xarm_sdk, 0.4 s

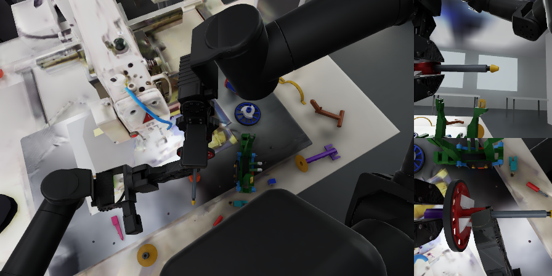R 354 -72 205, 1 0 -100, 50 86 0, 20. L 296 -34 199, -26 -95 17, -9 -15 -98, 21. Camera 137 14 757, 35 -19 -92, -47 -88 0
right.set_servo_cartesian([354.4, -72.0, 205.2, 179.9, 0.7, 149.8])
right.set_gripper_position(158)
left.set_servo_cartesian([295.9, -34.0, 198.9, -80.3, -3.0, 164.5])
left.set_gripper_position(161)

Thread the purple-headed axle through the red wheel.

right.set_servo_cartesian([354.4, -72.1, 205.2, 179.8, 0.7, 149.7])
right.set_gripper_position(0)
left.set_servo_cartesian([306.4, -38.7, 199.0, -80.4, -2.9, 164.7])
left.set_gripper_position(0)
